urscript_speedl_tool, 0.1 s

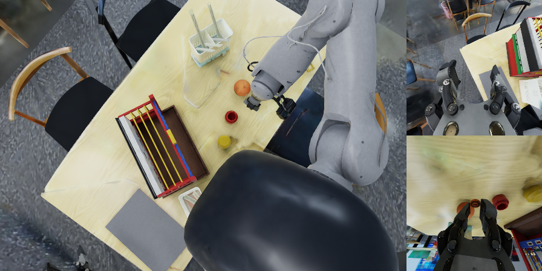R 183 1110 308, -2 100 1, -58 0 -82, 22. L -360 879 -178, -43 50 75, 87 0 50, 72. Camera 1179, 0 99 16, 100 0 0

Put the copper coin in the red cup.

speedl(in_tool([-0.053, 0.113, 0.000, -0.01, 0.01, 0.03]), a=5) # right
rq_move(231) # right
speedl(in_tool([0.000, 0.000, 0.000, 0.00, 0.00, 0.00]), a=5) # left
rq_move(102) # left
